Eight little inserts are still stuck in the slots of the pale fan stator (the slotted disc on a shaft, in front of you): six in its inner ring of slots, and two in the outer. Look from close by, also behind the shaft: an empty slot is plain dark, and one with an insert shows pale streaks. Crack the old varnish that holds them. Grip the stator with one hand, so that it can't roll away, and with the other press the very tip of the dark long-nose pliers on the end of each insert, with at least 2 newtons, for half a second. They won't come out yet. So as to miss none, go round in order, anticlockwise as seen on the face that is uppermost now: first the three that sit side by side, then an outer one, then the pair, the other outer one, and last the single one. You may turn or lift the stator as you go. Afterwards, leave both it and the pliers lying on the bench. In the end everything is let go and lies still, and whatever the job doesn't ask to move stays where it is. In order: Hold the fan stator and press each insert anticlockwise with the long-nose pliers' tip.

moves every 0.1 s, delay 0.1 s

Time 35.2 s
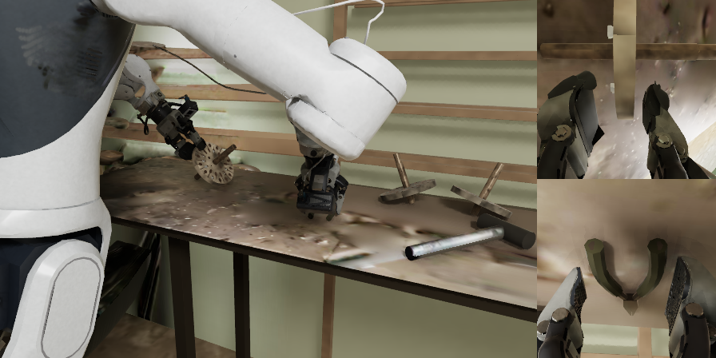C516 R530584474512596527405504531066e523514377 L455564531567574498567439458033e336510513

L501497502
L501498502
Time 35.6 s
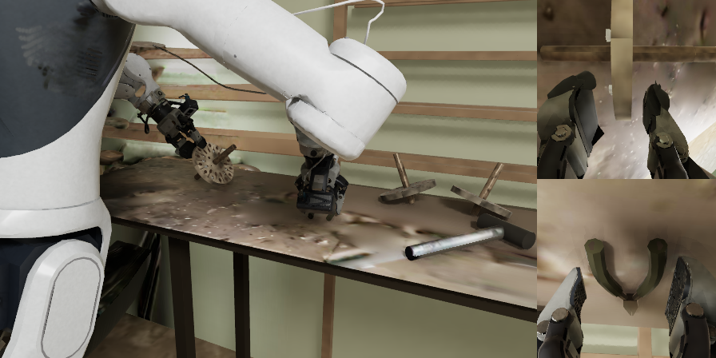C516 R529584474512596526405504531069e523514377 L455563532568574499566438458038e336509513

R499474497500500500525 L485484500500500500528
R498466496500500500516 L480480499500500500518
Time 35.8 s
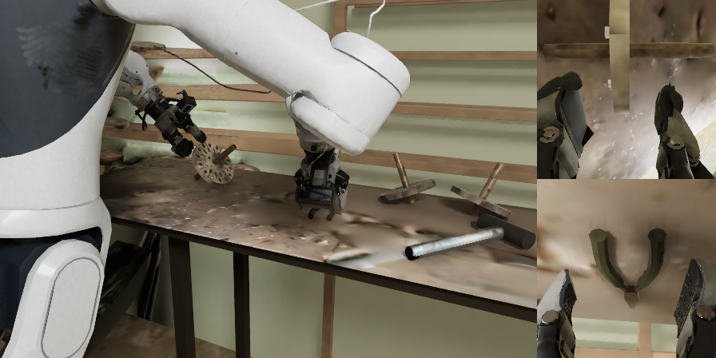C516 R529579472512596526405503531088e524511376 L452560532568573499566438458060e332508513

R499464497501500499514 L479477500500500500515
R499467496501500499507 L479478500500500500507
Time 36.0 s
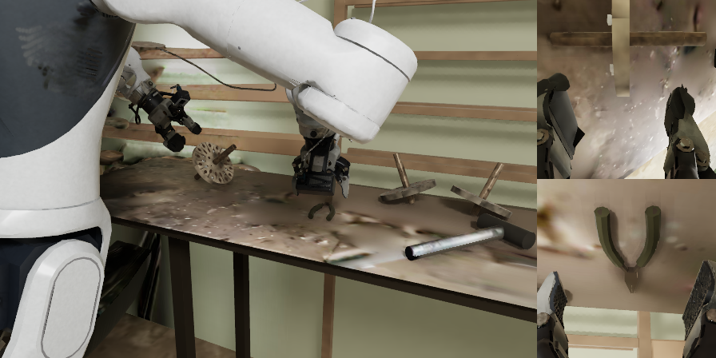C516 R529571472512596526405503531099e526507375 L448555532568573499566438458072e328505513

R499474497e509478497 L485484501
R500481498e507481499 L489489501
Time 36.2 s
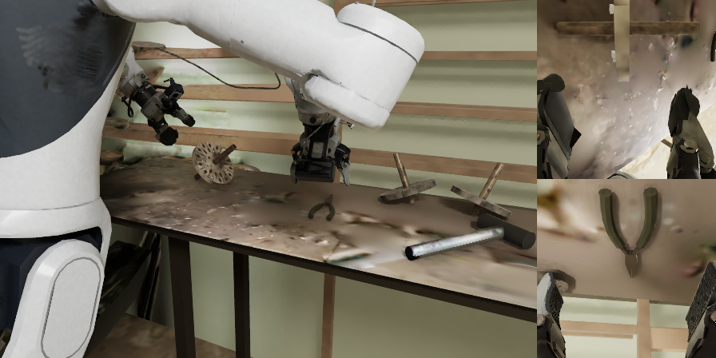C516 R528566471512596527405503531102e527503374 L445551532568573499566438458075e325503512

R501490499 L494495499
R500496500 L498498500
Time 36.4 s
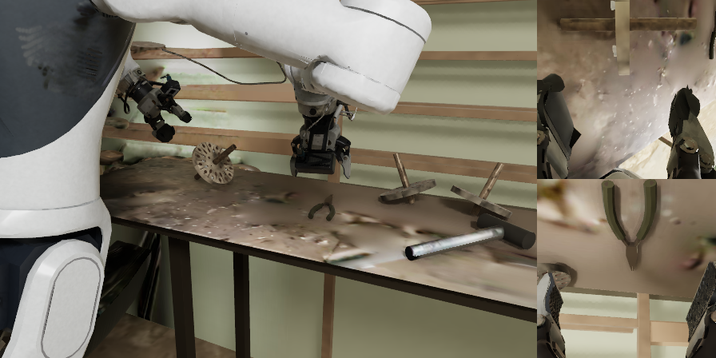C516 R528564471512596527405504531102e528501374 L443550532568573499566438458075e324502512

hold
hold
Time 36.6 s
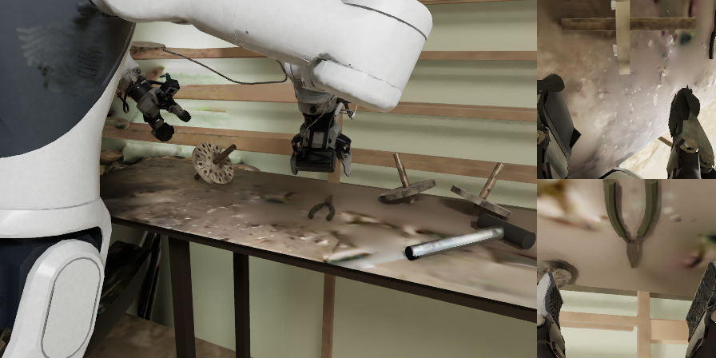C516 R529563471513596527405504531102e528500374 L443550532568573499566438458075e324502512

hold
hold
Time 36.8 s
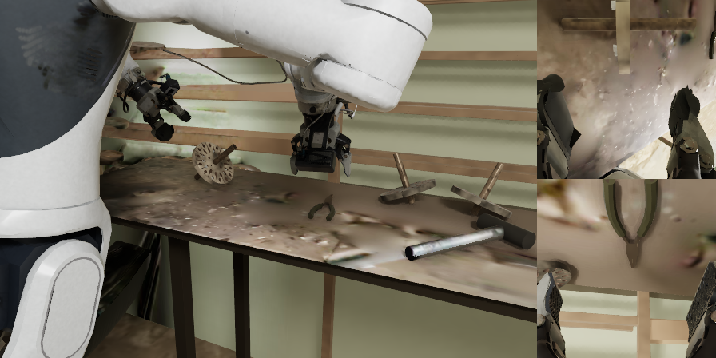C516 R529563471513596527405504531102e528500374 L443550532568573499566438458075e324502512

hold
hold
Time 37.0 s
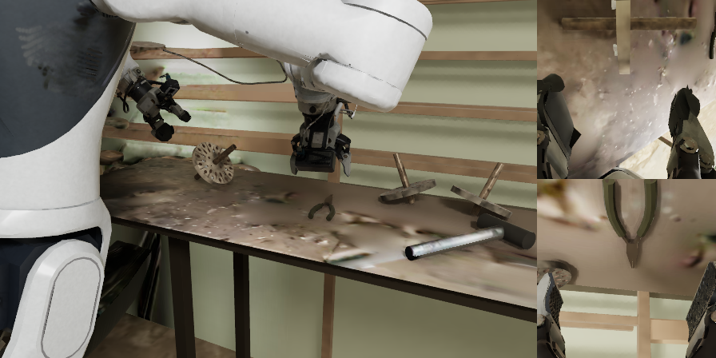C516 R528563471513596527405504531102e528500374 L443550532568573499566438458075e324502512

hold
hold
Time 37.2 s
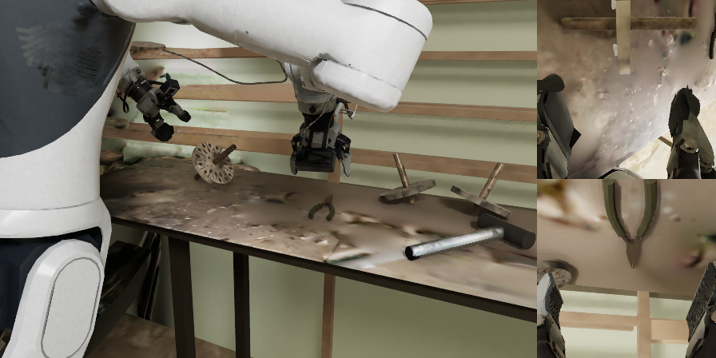C516 R528563471513596527405504531102e528500374 L443550532568573499566438458075e324502512

hold
hold
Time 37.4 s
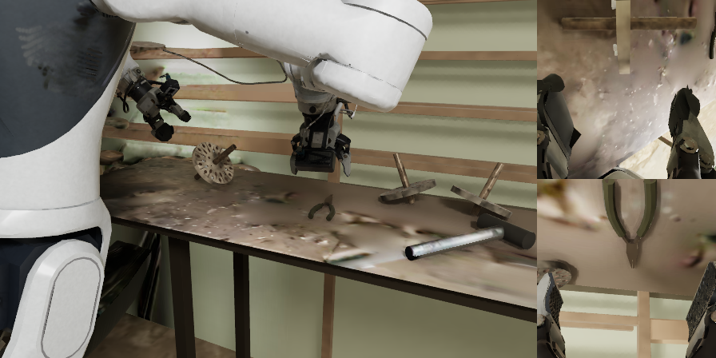C516 R528563471513596527405504531102e528500374 L443550532568573499566438458075e324502512

hold
hold
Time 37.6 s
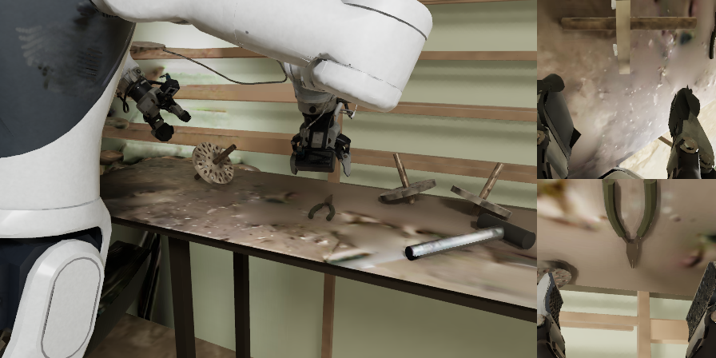C516 R528563471513596527405504531102e528500374 L443550532568573499566438458075e324502512

done
